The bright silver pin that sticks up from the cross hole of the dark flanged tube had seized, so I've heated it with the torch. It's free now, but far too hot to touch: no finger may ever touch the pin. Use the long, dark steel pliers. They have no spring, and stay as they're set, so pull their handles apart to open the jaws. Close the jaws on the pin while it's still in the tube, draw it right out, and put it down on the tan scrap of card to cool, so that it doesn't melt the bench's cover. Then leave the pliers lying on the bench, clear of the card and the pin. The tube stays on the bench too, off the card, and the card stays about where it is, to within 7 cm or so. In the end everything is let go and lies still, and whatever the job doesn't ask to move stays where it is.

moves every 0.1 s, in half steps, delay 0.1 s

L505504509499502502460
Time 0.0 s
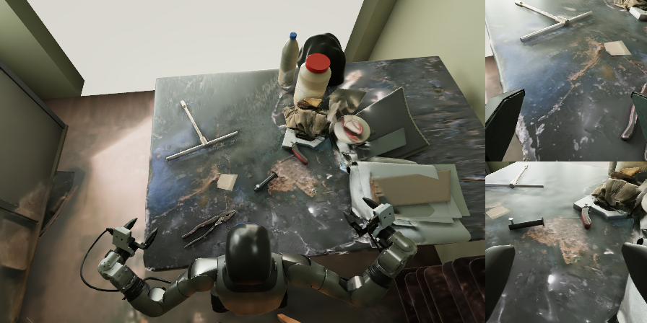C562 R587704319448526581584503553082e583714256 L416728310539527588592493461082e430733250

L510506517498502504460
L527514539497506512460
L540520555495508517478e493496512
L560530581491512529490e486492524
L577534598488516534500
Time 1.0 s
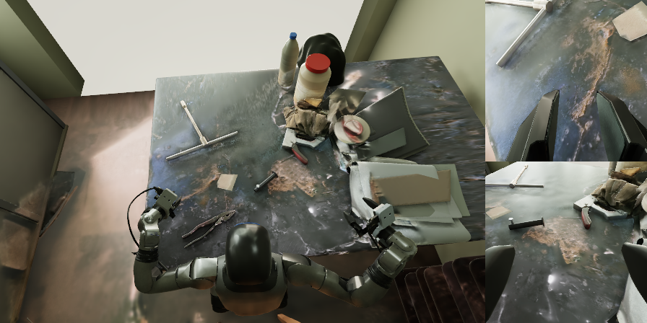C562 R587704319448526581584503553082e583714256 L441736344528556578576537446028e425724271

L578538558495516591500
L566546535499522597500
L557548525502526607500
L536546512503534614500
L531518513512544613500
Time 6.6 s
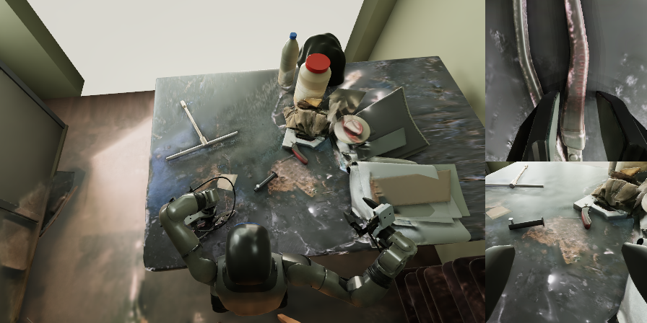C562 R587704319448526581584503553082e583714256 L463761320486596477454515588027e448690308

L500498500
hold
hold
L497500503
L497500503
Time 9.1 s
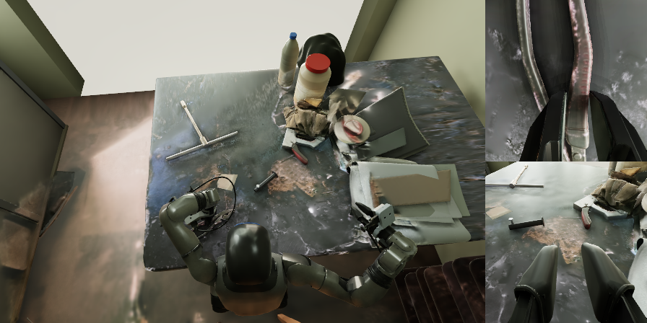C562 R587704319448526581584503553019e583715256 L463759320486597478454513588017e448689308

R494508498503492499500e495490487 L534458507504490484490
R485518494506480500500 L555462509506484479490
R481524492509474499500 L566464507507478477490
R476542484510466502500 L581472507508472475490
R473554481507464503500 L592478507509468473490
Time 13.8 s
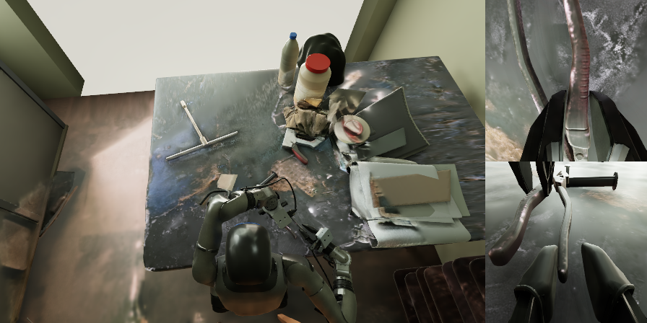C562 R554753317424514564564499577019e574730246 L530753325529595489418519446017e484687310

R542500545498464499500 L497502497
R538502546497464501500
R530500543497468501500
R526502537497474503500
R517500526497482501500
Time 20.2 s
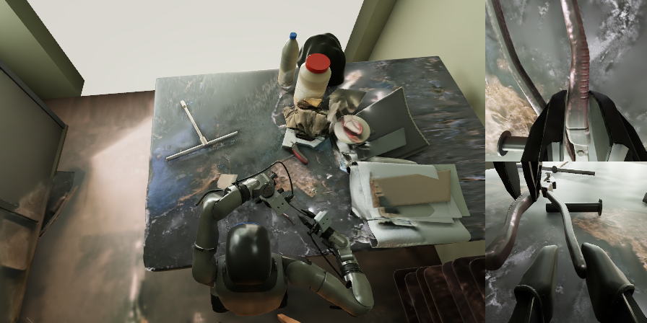C562 R549742327429515569569499572019e582717253 L525744333527596491422516440016e479687312

R444526520494492509500 L440510519499502508490
R435532521494492509500 L429514521497502512490
R433538522492494510500 L424516521498502514490
R433540520492496510500 L424520517498504514490
R436540519492496510500 L425522515498504514490
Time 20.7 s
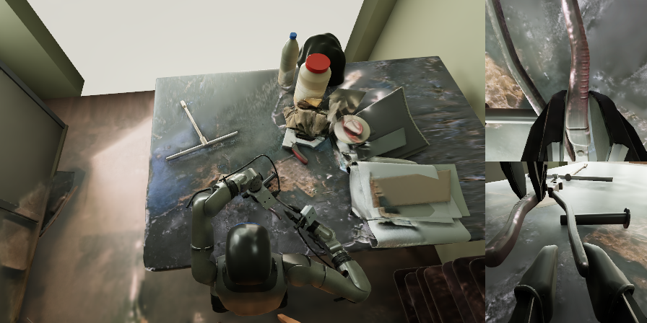C562 R535745333423509564564505576019e584724262 L511745339523597491422513439016e472687313

R446538517491498505500 L433522511497504514490
R453536513490500503500 L439522507496504516490e471518508
R464524514493502495500 L448518505497504514490e475516507
R468512511494500493500 L459514505497504512490
R480504507495500491500 L476508501499506508490
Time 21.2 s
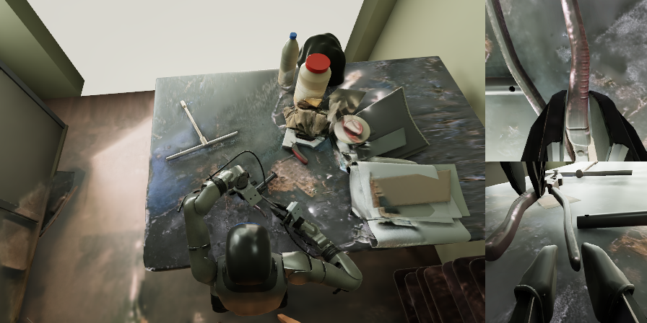C562 R525750336422510562562510578019e583732269 L500749342518598490422508438016e465690314

R487500505497500492500 L484506498497504507490
R496500505 L487504495498504506490
R498498506 L490506494498504506490
R500498504 L492506493496504505490
R500498504 L493506491495504507490
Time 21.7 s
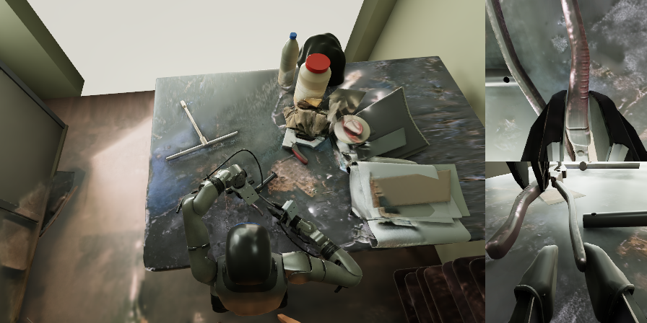C562 R523751336422515560562509578019e583731271 L498749343517598491421508439016e464690314

R500498504 L495504491495502507490
R500498504 L495504491498502506490
R500498504 L496504494
L497502497
hold
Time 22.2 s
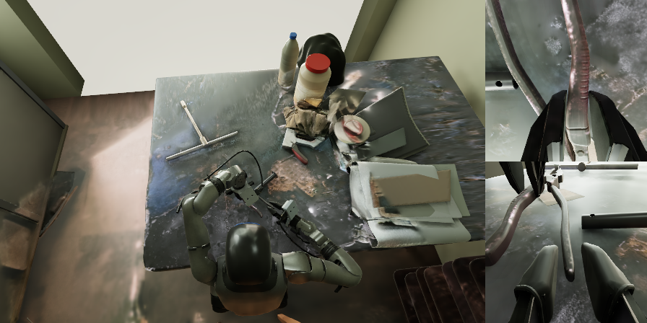C562 R523750337422514561562509578019e583731272 L497750342515598489420505440016e464691315

hold
hold
hold
R503500503500496500500
R506500507500494500500
R509502510500492500500
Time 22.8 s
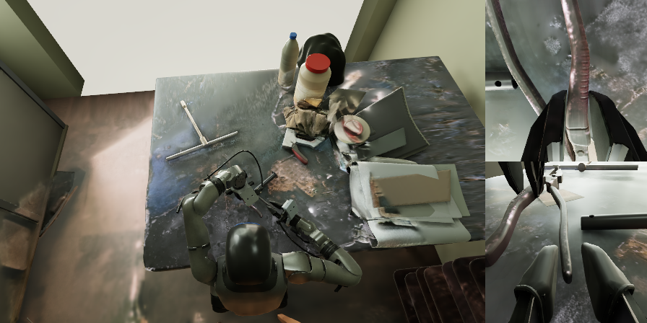C562 R523750337421514560561508579019e583732272 L497750342515598489420505440016e465691315

R511502511502490501500
R512504513502490501500 L501504498
R512508513499494502500 L499506497
R513514512497496501500 L499512497
R511516511 L499514497
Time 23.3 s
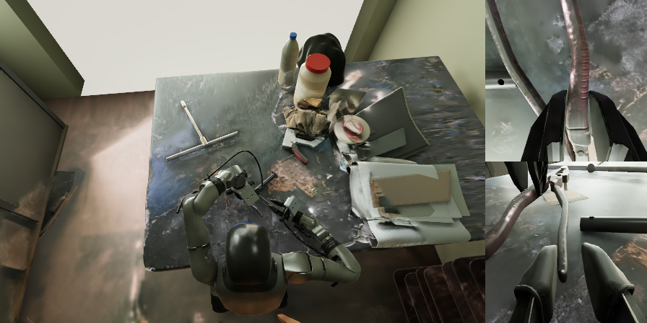C562 R524751339416513553554508584019e583732275 L498750343515598490420506440016e465691315

R511520511495496491500 L499518497
R513524512490494483500 L499520497
R514526512486490475500 L499518497
R516526515483490474500 L501518498
R517522516485490479500 L501512498
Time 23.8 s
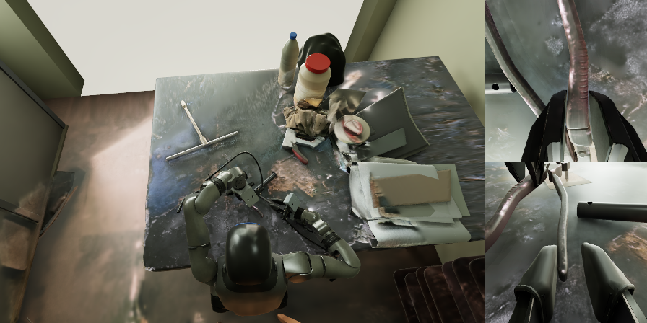C562 R525755341415526545548507587019e583730279 L498753343515598490420506440016e465692315

R517516516490490487500 L502508496
R521512511494490493500 L505506489
R526510506496492494500 L509504484
R527508492 L515504474
R529500482 L520502467
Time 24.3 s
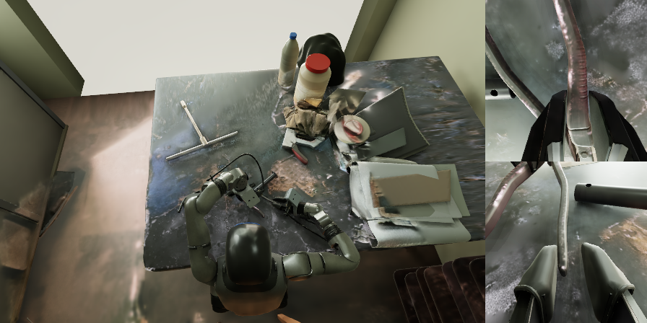C562 R528758341413534535541510591019e584728281 L499754342514599491420506440016e466691315

R528494468504508502500 L526504459
R524484462509512506500 L530504454
R527480459512512507500 L533504451499500497490
R529476460515508506500 L535502452500498494490
R535470462517504505500 L535506452503498493490e502492496
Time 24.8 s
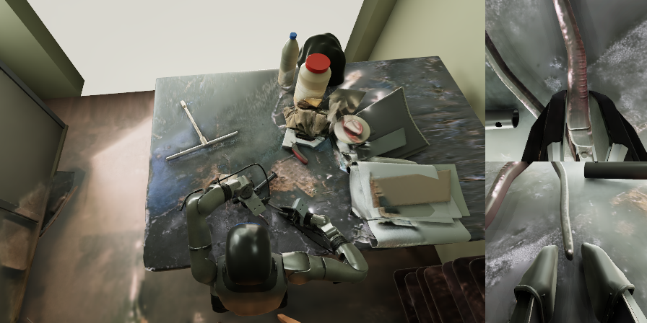C562 R535758331415532542548510587019e585722272 L505754334514599492419507441016e468688313

R538462466522500505500e496490442 L533510451502498494490e501498498
R539458468522498505500e491496442 L531514455503500493490
R541460469520498504500 L527518461504500495490
R538466470514498502500 L523520466502500494490
R537470474513500501500 L518520471502498494490
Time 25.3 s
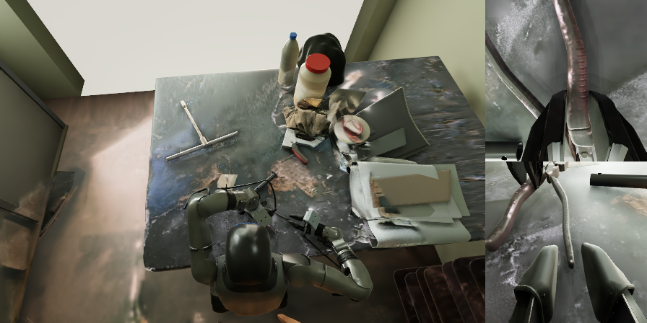C562 R542753322414525545547504588019e584719261 L510756326517598496420511441016e470686313

R531472482510502502500 L510518480
R525474491508502501500 L506518485
R519482495 L506516491
R514488497 L503514493
R511492500 L501510492
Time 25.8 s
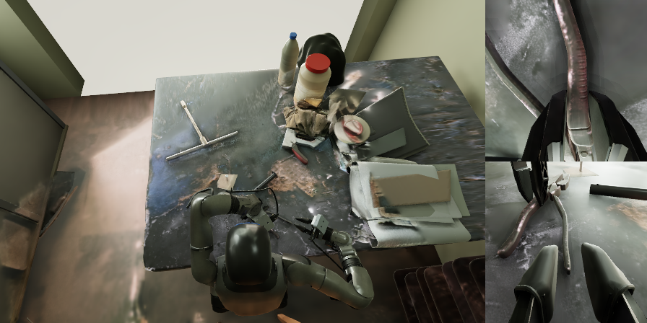C562 R547748319414523545546499589019e583717256 L512759324519598498420514441016e472687313

R509496499 L500508494
R506498500 L500506494
R506500500 L500506494
R506500500 L500506494
R506500500 L500504494
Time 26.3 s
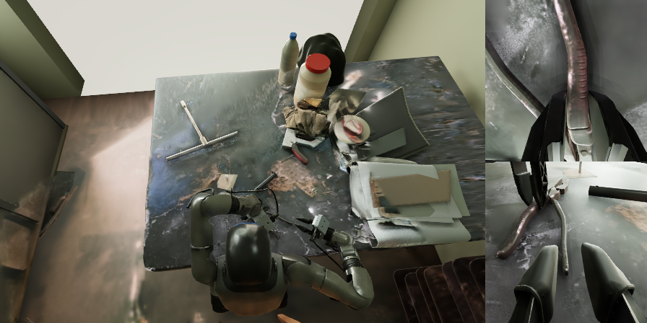C562 R547748319414522546547499588019e583717256 L512760323519598497420514441016e472687313

R504500500 L500502496
L500502496
hold
hold
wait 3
L499500497498500499521
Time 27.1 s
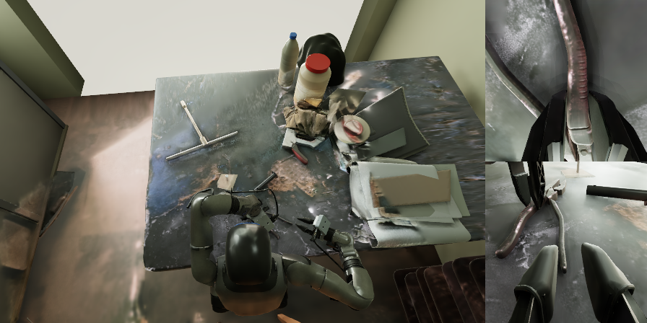C562 R548748319414522546547499588019e583717256 L512760323519598497421514441016e472688313

L499500497498500499521
L498500499499500502517
L498500504
L498500504
L500500504
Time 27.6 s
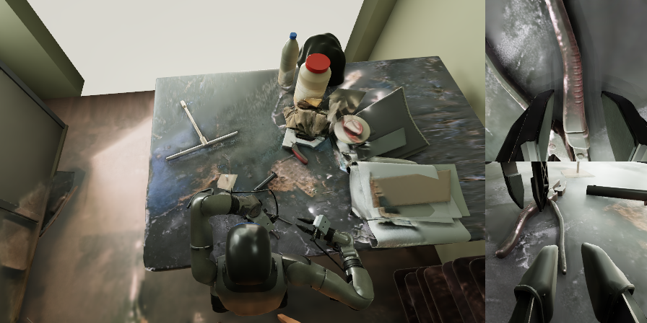C562 R548748319414522546547499588019e583717256 L512760322519598496420513441036e472688313

L500500504
L501496503
L500492500
L502474496
L502458494
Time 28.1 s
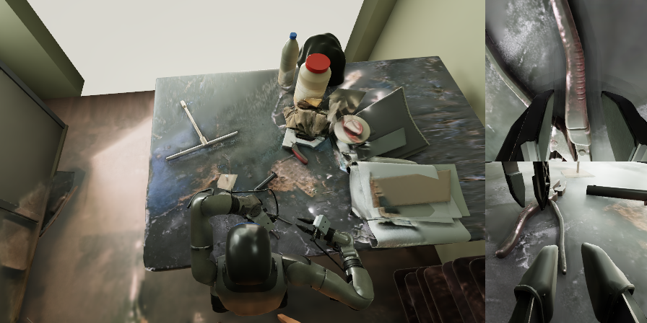C562 R548748319414522546547499588019e583717256 L512759323519598497421513441036e471686312

L502444490
L503440486
L503448486
L503460488
L501480492e490498498
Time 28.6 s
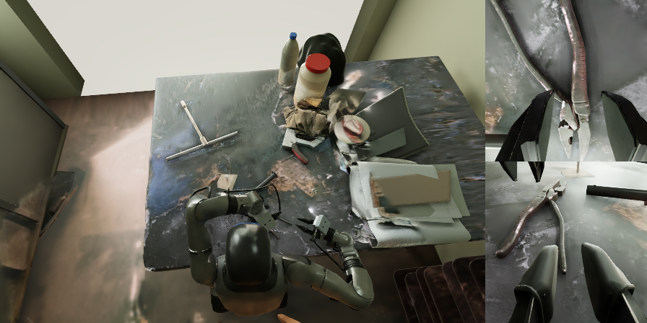C562 R548748319414522546547499588019e583717256 L513747322519598497421513441036e470681309

L502492494e492504503
hold
hold
hold
hold
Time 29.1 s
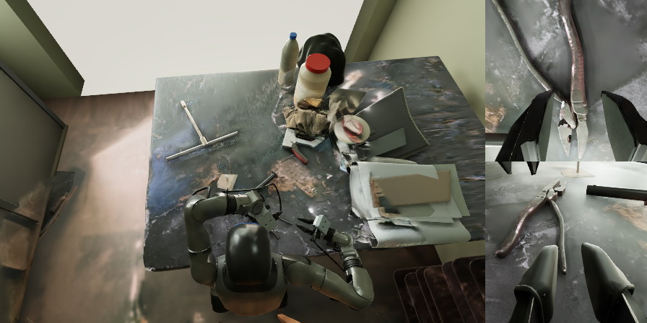C562 R548748319414522546547499588019e583717256 L513746321519598496421513440036e469681308

hold
hold
hold
hold
hold
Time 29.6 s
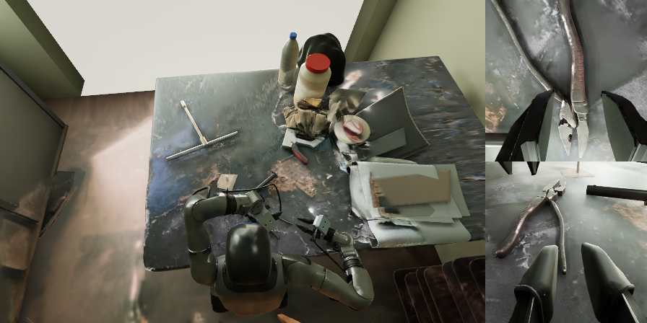C562 R548748319414522546547499588019e583717256 L513746321519598496421513441036e468681309

hold
hold
hold
hold
hold
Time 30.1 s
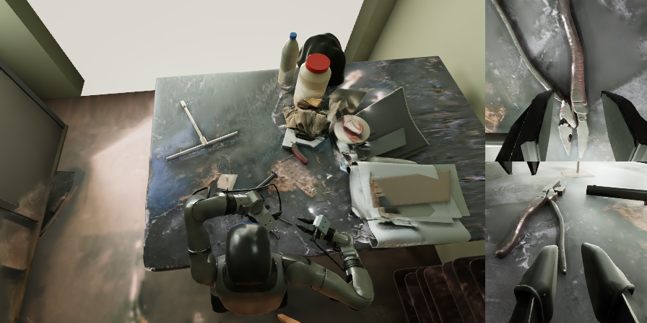C562 R548748319414522546547499588019e583717256 L513746321519598496421513441036e468681309

hold
hold
hold
hold
hold
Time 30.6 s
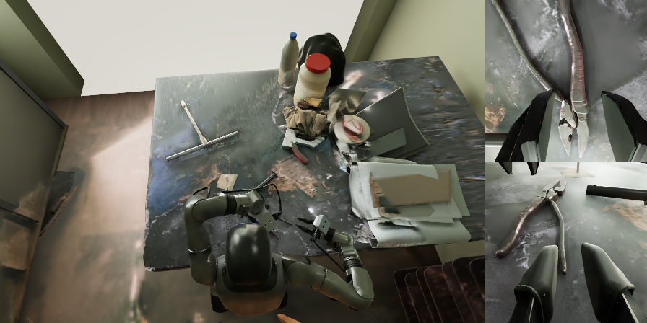C562 R548748319414522546547499588019e583717256 L513746321519598496421513441036e468681309

done
